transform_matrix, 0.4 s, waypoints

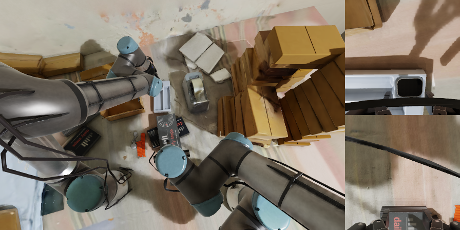R 156 29 93, 15 4 -99, -24 97 0, 56. L 564 143 41, 9 -28 -96, 99 12 6, 56. Camera 81 2 761, 37 5 -93, 7 -100 -3
right matrix: -0.959 -0.240 0.152 0.156 -0.238 0.971 0.035 0.029 -0.156 -0.002 -0.988 0.093; gripper: 0.056
left matrix: -0.102 0.991 0.091 0.564 0.952 0.124 -0.281 0.143 -0.289 0.058 -0.955 0.041; gripper: 0.056

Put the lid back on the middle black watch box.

right matrix: -0.959 -0.241 0.151 0.156 -0.238 0.971 0.035 0.029 -0.155 -0.003 -0.988 0.093
left matrix: -0.159 0.984 0.079 0.518 0.945 0.175 -0.278 0.114 -0.287 0.030 -0.957 0.110; gripper: 0.057
